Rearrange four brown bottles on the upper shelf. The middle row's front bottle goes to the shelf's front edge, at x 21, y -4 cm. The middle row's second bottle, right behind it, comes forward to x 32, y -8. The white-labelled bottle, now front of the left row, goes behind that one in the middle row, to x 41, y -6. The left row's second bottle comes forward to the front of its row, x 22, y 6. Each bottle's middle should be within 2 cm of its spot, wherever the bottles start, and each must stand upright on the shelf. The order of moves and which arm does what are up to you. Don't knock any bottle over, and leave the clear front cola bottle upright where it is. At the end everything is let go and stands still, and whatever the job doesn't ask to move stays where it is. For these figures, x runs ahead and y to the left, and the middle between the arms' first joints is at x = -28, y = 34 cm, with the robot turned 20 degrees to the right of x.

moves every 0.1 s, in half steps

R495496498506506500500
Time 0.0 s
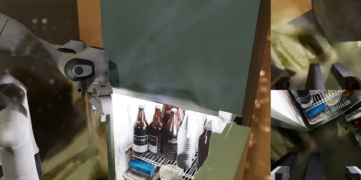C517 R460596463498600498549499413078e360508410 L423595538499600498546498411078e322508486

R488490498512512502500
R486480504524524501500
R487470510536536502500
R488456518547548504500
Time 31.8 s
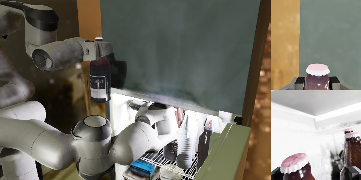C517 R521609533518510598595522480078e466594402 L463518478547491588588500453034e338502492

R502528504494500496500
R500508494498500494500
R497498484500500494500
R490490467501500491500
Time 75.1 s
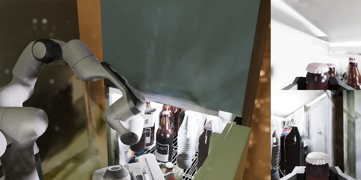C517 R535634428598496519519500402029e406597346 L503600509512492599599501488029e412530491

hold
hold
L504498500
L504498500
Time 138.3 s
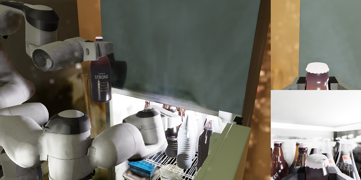C517 R549605503582499557557498418027e456581378 L464518478547491588588500453029e338502492

R493546499499500509540
R491548499499500509540
R490558498498498510527
R488568497497498512509
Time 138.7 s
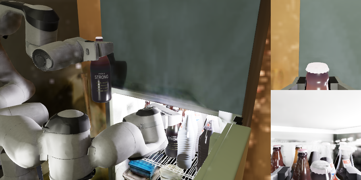C517 R549602503582497557557498418074e456581378 L464518478547491588588500453029e338502492

R488570497497498512505
R488564498498498512500
R491546499499498509500
R494524500
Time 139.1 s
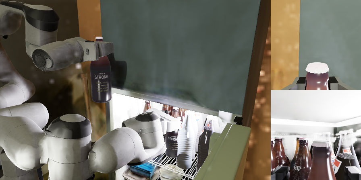C517 R548611503582501557557502418077e456584378 L464518478547491588588500453029e338502492

R499494498
R503474497497500497500
R504470494
R504474494
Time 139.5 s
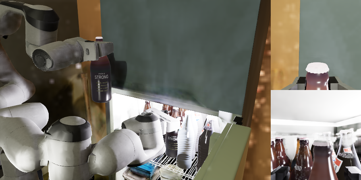C517 R547610503582500557557502418077e455585378 L464518478547491588588500453029e338502492

R502482495
R500488496
R501488497
R501488497
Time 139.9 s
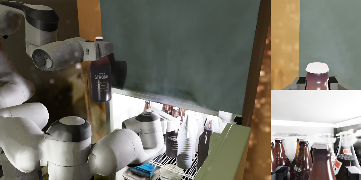C517 R548609503582500557557502418077e455585378 L464518478547491588588500453029e338502492

R501488497
R501492497
R499496498
hold
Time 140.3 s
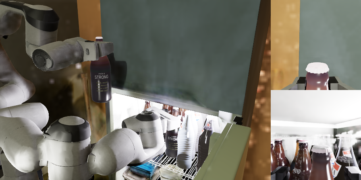C517 R548608503582501557557501418077e455585378 L464518478547491588588500453029e338502492

hold
hold
hold
hold
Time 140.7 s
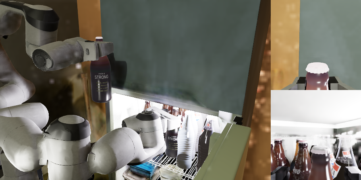C517 R548608503582501557557500418077e455584378 L464518478547491588588500453029e338502492

hold
R496504502
R497504503
R497504503
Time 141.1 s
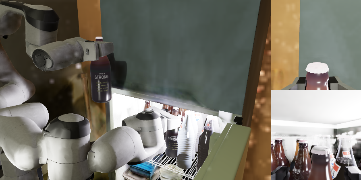C517 R548608503582501558558499418077e455583378 L464518478547491588588500453029e338502492

hold
hold
hold
hold
R492498497502496499500
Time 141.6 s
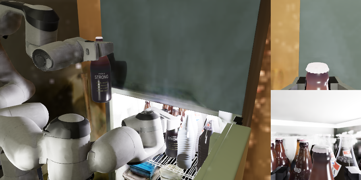C517 R547608503582501558558500418077e455583377 L464518478547491588588500453029e338502492

R484496492501492497500
R464486487504482494500
R447476483505474491500
R439472484507468491500
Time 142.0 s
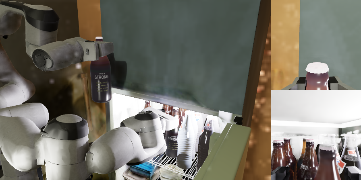C517 R542608503576501565565500424077e454583376 L464518478547491588588500453029e338502492

R439470489507464491500
R438484502506462493500
R441496514505458496500
R447504524510460509500e501594513
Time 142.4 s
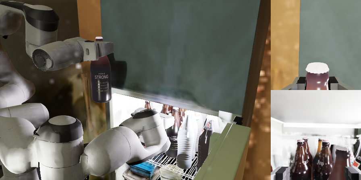C517 R532607504560503580580500440077e452583373 L464518478547491588588500453029e338502492

R458508529512462519500e510596524
R469512535516466528500
R477514542516466532500
R485512546516472528500
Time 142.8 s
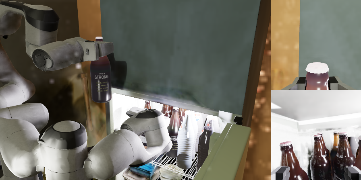C517 R523609508543510590589514456077e454587376 L464518478547491588588500453029e338502492

R490508543515476524500
R502502530513484514500
R509500516512492508500
R514498503512496503500
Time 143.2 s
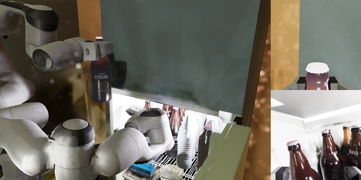C517 R521610513535512593590522463077e458588381 L464518478547491588588500453029e338502492

R514498496512498502500
R513498495511500500500
R512496497513500499500
R509500501511500500500
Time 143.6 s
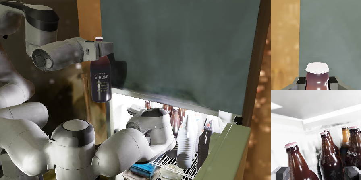C517 R523609512535511593590523463077e458589382 L464518478547491588588500453029e338502492

R503504503511500500500
R500510504508500499500
R496510506506500500500
R494508507
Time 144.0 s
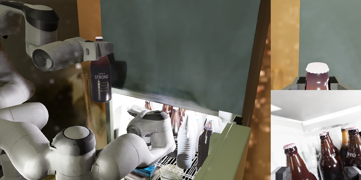C517 R523609512535508593590524464077e457594382 L464518478547491588588500453029e338502492

R495502504
hold
hold
hold
